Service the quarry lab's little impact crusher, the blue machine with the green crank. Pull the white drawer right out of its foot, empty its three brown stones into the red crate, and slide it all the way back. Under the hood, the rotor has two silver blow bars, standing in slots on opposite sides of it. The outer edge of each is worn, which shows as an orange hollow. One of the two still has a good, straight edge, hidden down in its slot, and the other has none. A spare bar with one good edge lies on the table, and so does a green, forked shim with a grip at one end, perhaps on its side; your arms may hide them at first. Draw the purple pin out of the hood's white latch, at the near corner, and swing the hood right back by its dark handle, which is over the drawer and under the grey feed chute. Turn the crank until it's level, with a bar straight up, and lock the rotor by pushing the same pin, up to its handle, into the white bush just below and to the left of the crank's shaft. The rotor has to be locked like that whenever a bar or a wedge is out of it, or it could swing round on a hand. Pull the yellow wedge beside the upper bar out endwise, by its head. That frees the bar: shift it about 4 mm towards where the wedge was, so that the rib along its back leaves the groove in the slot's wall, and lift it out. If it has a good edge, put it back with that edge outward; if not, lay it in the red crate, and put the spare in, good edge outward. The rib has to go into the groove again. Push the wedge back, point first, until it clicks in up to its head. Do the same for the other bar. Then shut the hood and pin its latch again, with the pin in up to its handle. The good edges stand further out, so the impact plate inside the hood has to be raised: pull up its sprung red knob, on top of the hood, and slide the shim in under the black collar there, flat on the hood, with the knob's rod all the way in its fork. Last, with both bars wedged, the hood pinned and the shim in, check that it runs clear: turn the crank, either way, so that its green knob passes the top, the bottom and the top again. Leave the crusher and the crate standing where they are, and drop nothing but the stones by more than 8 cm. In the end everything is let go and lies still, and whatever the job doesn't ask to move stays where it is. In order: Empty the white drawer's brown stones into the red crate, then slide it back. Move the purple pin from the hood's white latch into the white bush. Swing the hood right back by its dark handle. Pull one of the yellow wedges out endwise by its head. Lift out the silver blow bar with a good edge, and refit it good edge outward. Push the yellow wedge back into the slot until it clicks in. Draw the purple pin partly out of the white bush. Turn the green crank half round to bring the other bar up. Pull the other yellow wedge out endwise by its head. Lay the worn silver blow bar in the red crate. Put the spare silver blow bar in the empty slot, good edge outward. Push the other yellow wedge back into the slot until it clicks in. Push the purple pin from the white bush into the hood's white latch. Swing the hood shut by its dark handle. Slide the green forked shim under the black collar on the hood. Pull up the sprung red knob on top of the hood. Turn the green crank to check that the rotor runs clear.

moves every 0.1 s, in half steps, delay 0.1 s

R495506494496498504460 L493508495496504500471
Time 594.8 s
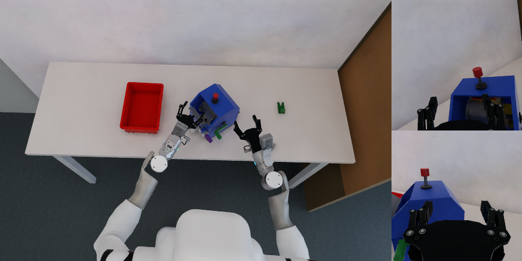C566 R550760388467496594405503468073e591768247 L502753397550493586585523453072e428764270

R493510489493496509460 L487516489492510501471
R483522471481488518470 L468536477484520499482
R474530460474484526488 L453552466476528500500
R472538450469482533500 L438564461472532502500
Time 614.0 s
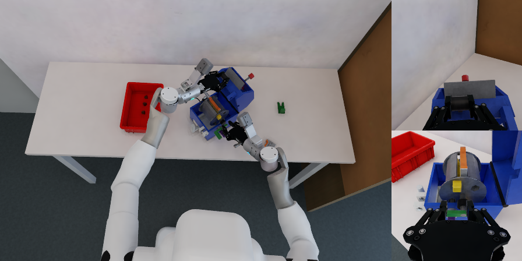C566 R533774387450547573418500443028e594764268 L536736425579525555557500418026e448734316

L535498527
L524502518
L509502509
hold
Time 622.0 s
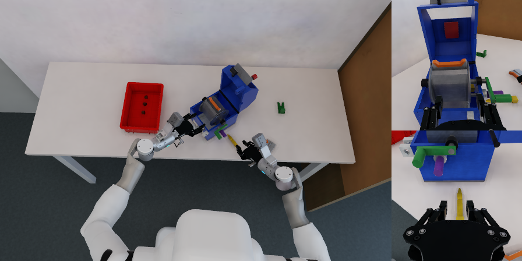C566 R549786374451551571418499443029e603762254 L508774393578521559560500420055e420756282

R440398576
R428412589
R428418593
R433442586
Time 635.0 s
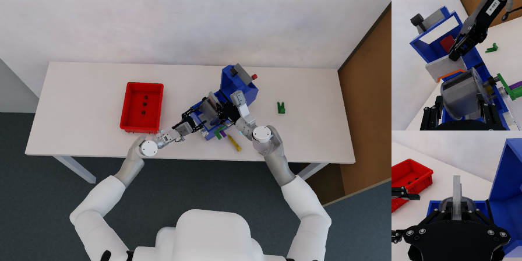C566 R524759405448540576418500443012e601749289 L509770395578516561554533422054e414747289

L492524481449492470500
L495516486464494479500
L499510490479498488500
L501502494491500493500
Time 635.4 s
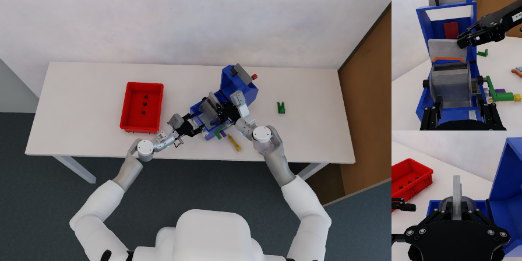C566 R524759405448540576418500443012e601749289 L507774393578521559560502420054e413749286

L502500496
L504498498
L504498500
L504498500
hold
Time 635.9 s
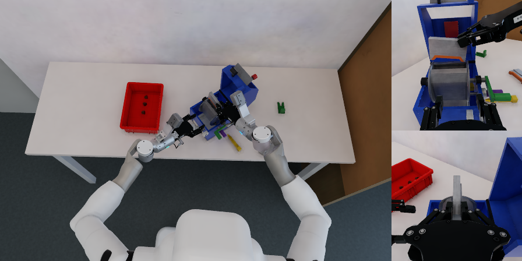C566 R524759405448540576418500443012e601749289 L507774392578521559560500420054e413749286

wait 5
R498508500
R494516499
R496518498
R498516498
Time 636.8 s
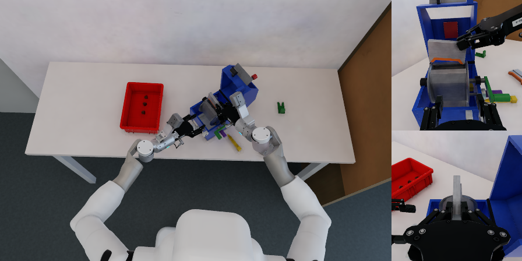C566 R524761404448540575418500443012e601750288 L508774392578520559560500420054e414749286

R502512498
R504512496
R502512498496502496490
R498512502491502493490
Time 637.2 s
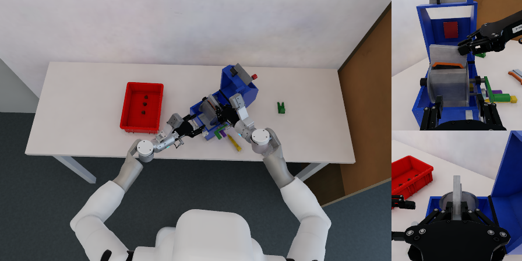C566 R524763404448540576418500443012e601750288 L508774392578520559560500420054e414749286

R496518504487500489490
R496522504485500489490
R498522504489502493490
R500524502494502497490
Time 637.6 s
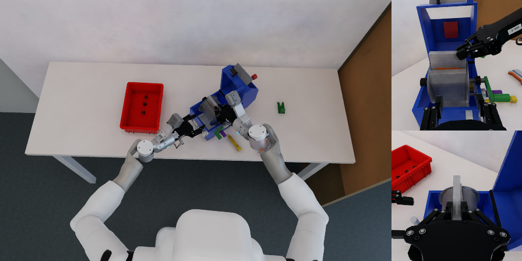C566 R523766405452549572417501444012e599749291 L508774392578520559560500420054e414749286

R500524502
R500520502
R500514500
R500508500
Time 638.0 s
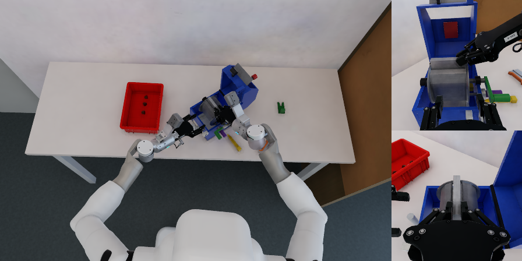C566 R523770405452551572417501444012e598749291 L508774392578520559560500420054e414749286

R504504504
R509504507
R507502505
R504500504
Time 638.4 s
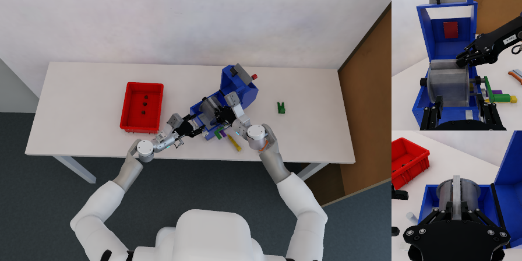C566 R524771405452551572417501444012e598749291 L508774392578520559560500420054e414749286

hold
hold
R502500502500500500519
R502500502500500500519
R502500500500500500515
